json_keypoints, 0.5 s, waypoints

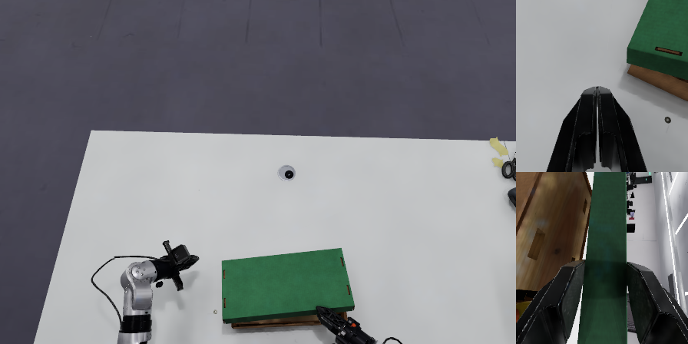R 162 -96 133, 61 77 -19, 20 8 98, 32. L 295 221 120, 38 -64 -67, -86 -52 0, 0. Camera 42 37 1137, 45 2 -89, 1 -100 -2
{"right": {"points": [88.7, -188.6, 155.5, 156.5, -98.1, 107.5, 167.1, -94.1, 158.7]}, "left": {"points": [248.4, 297.0, 200.7, 286.0, 215.6, 120.4, 303.2, 225.9, 120.4]}}

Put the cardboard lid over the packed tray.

{"right": {"points": [80.7, -185.6, 129.5, 155.3, -96.9, 96.8, 159.0, -95.1, 116.4]}, "left": {"points": [267.5, 264.0, 194.5, 298.1, 184.4, 109.4, 315.9, 193.6, 109.6]}}
